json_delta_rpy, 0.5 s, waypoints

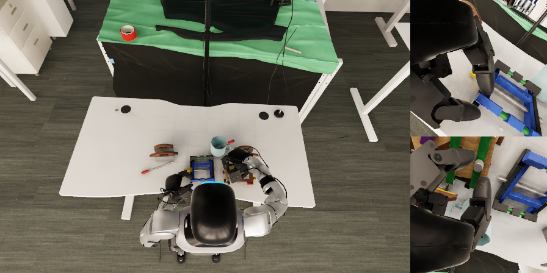R 291 -107 74, -20 17 -97, 62 78 1, 22, tips 3 68 130, 2 99 126, -44 44 62. L 248 77 31, 30 -63 -71, -93 -4 -36, 21, tips 17 -67 129, 16 -92 131, -33 -36 59. Camera -133 37 1129, 50 -3 -87, -1 -100 2

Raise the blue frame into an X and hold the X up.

{"right": {"position": {"x": -3.1, "y": -0.4, "z": -9.0}, "rotation": {"roll": -0.1, "pitch": 0.3, "yaw": 0.4}, "grip": 0.28, "thumb": {"thumb_x": 0.1, "thumb_y": 0.9, "thumb_z": -0.2}, "index": {"index_x": 0.1, "index_y": -0.4, "index_z": -0.1}}, "left": {"position": {"x": 2.4, "y": -6.4, "z": -4.4}, "rotation": {"roll": 0.2, "pitch": -0.4, "yaw": -0.4}, "grip": 0.28, "thumb": {"thumb_x": 0.0, "thumb_y": -0.1, "thumb_z": 0.0}, "index": {"index_x": 0.1, "index_y": 0.6, "index_z": -0.2}}}
